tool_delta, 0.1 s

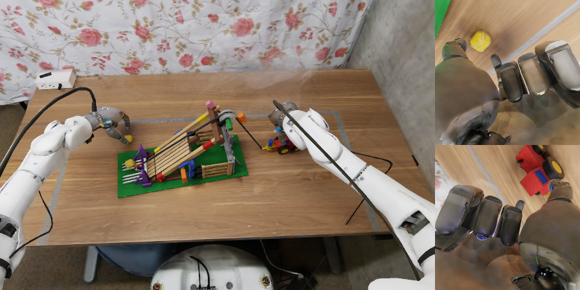R 224 803 592, 40 91 8, 12 4 -99, 49, tips -50 -135 242, -47 -194 242, -19 -148 138, 2 -149 134, 22 -157 126. L -336 858 629, 0 100 -1, -15 1 99, 45, tips -76 141 227, -75 196 227, -35 155 127, -17 158 124, 2 165 116. Camera 896, 0 83 56, 100 0 0

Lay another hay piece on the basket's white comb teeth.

R502499502500510493503t500500500i500500500m500500500r500500500l500500500 L499501498499500500503t500501500
